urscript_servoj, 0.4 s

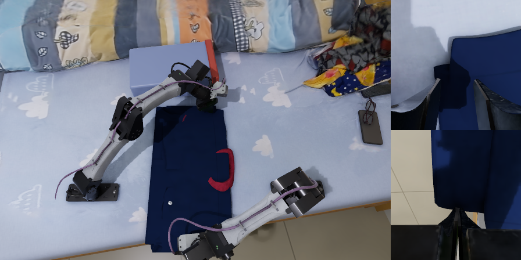R joints 119 118 83 -49 2 24, -188 -83 21, -1 10 -99, 100 9 0, 0. L joints -46 151 140 -46 33 40, 368 -81 45, -8 -69 -72, -100 10 1, 39. Camera -209 -21 983, 44 1 -90, -1 -100 -2
servoj([2.0835, 2.0527, 1.4420, -0.8619, 0.0376, 0.4195]) # right
rq_move(255) # right
servoj([-0.7997, 2.6435, 2.4365, -0.8097, 0.5690, 0.6968]) # left
rq_move(142) # left

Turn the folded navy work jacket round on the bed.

servoj([2.0995, 1.9550, 1.4204, -0.9127, 0.0579, 0.4571]) # right
rq_move(211) # right
servoj([-0.7970, 2.6075, 2.4420, -0.8536, 0.5553, 0.7072]) # left
rq_move(141) # left
